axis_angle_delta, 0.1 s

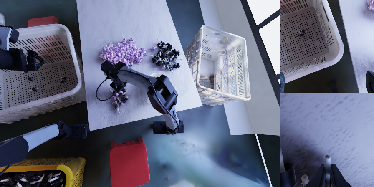R 271 10 434, 0 -1 -100, 71 -70 0, 8. L 280 356 721, 47 0 -88, -1 -100 -1, 98. Camera 29 -15 1157, 26 -15 -95, -4 -99 14

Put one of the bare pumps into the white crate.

right position: 0.0 -0.1 0.3; rotation: -0.70 0.72 0.00 0.2; gripper: 0.1
